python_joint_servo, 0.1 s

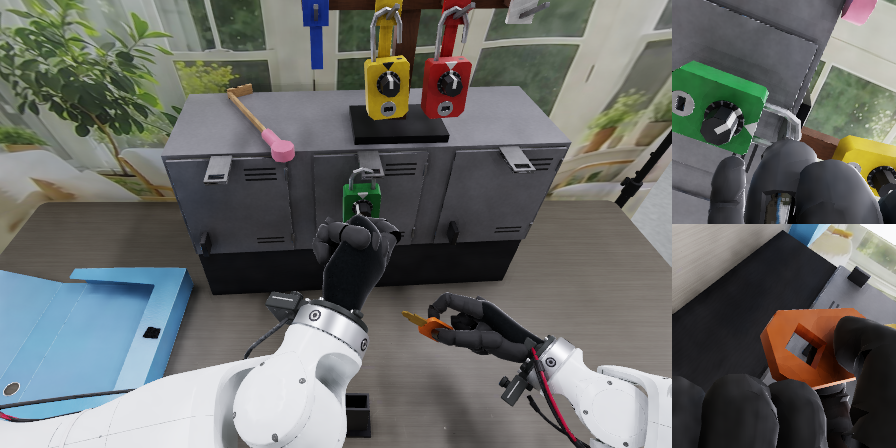R joints -46 -25 -6 -89 20 -38 -27, 409 -159 170, -10 99 -8, -98 -8 17, 4, tips -24 -146 194, -15 -148 186, -16 -120 109, -5 -119 103, 9 -115 89. L joints 56 -62 -14 -117 140 15 -53, 451 -25 306, 75 27 -61, 66 -45 60, 55, tips -50 141 179, -33 201 181, -9 140 101, 4 137 77, 16 137 66. Camera 78 -9 697, 73 0 -69, 0 -100 0
right.servo_j([-0.798, -0.433, -0.099, -1.550, 0.343, -0.672, -0.471])
right.gripper.move(0.004)
right.move_thumb(-0.024, -0.146, 0.194)
right.move_index(-0.015, -0.148, 0.186)
right.move_middle(-0.016, -0.120, 0.109)
right.move_ring(-0.005, -0.119, 0.103)
right.move_little(0.009, -0.115, 0.089)
left.servo_j([0.979, -1.083, -0.236, -2.042, 2.437, 0.261, -0.924])
left.gripper.move(0.055)
left.move_thumb(-0.050, 0.141, 0.179)
left.move_index(-0.033, 0.201, 0.181)
left.move_middle(-0.009, 0.140, 0.101)
left.move_ring(0.004, 0.137, 0.077)
left.move_little(0.016, 0.137, 0.066)

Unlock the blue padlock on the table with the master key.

right.gripper.move(0.000)
right.move_index(-0.015, -0.148, 0.187)
left.servo_j([1.064, -1.074, -0.248, -2.058, 2.455, 0.317, -0.983])
left.gripper.move(0.059)
left.move_thumb(-0.051, 0.141, 0.179)
left.move_index(-0.034, 0.202, 0.181)
